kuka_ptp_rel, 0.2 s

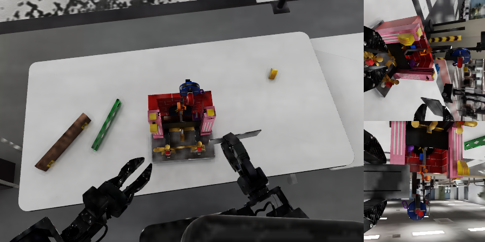R joints 1 -48 77 -124 58 62 -29, 325 -109 214, 96 27 -7, 6 3 100, 57. L joints -4 75 -66 -116 36 -25 10, 306 136 186, 63 -70 -33, -75 -67 -1, 22. Camera 141 58 925, 35 -7 -93, -19 -98 0

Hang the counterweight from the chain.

R: PTP_REL {A1 1.32, A2 0.88, A3 0.10, A4 -1.27, A5 0.89, A6 3.59, A7 0.85}
R: GRIP(16.5)
L: PTP_REL {A1 -0.60, A2 -6.98, A3 0.15, A4 5.35, A5 -2.49, A6 -1.41, A7 0.47}
L: GRIP(21.9)
